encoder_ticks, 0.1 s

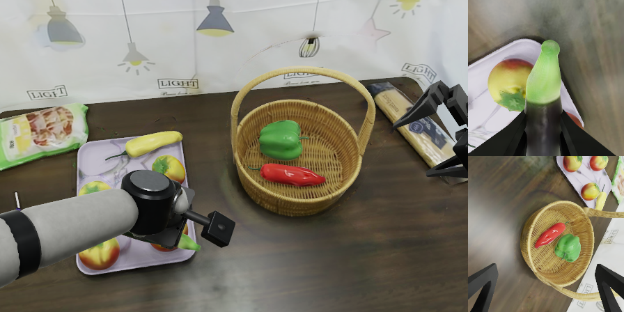R joints -52 98 -63 -101 -1 -56 -32, 336 -305 261, 23 64 -73, 71 40 58, 89. L joints -74 36 -93 -105 -11 31 -59, 392 90 101, 7 11 -99, -82 57 1, 25. Camera 24 85 842, 54 -17 -82, -31 -95 0
1454,3162,1335,895,2036,1407,1683,89,1208,2461,984,853,1921,2396,1376,25

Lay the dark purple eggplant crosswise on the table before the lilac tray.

1454,3162,1335,895,2036,1407,1683,89,1237,2457,979,797,1966,2552,1414,0
